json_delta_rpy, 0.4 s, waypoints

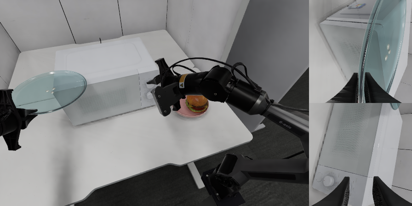R 276 -133 343, 71 44 -54, 52 19 83, 27. L 309 245 317, 73 -32 -61, 56 -23 80, 6. Camera -103 -9 724, 62 -21 -76, -32 -95 0

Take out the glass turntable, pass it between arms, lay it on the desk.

{"right": {"position": {"x": 8.5, "y": -19.8, "z": -56.4}, "rotation": {"roll": -4.7, "pitch": 9.2, "yaw": -6.4}, "grip": 0.26}, "left": {"position": {"x": -2.8, "y": 58.6, "z": 43.0}, "rotation": {"roll": -3.3, "pitch": -7.7, "yaw": 10.8}, "grip": 0.00}}
